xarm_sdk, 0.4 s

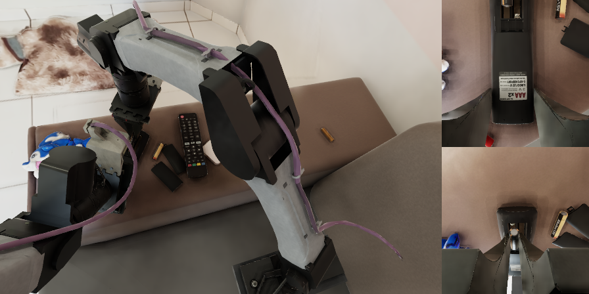R 372 21 42, 6 -3 -100, -53 -85 0, 10. L 266 80 19, 62 -37 -69, -52 -86 0, 46. Camera 55 1 586, 38 -26 -89, -29 -95 16
right.set_servo_cartesian([372.2, 20.6, 42.1, -179.7, -3.7, -31.9])
right.set_gripper_position(93)
left.set_servo_cartesian([266.0, 80.2, 18.6, 180.0, -46.1, -31.1])
left.set_gripper_position(445)

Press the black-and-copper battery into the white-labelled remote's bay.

right.set_servo_cartesian([371.6, 20.7, 38.5, -180.2, -3.4, -31.9])
right.set_gripper_position(0)
left.set_servo_cartesian([264.2, 80.6, 16.7, 179.4, -45.4, -31.0])
left.set_gripper_position(0)
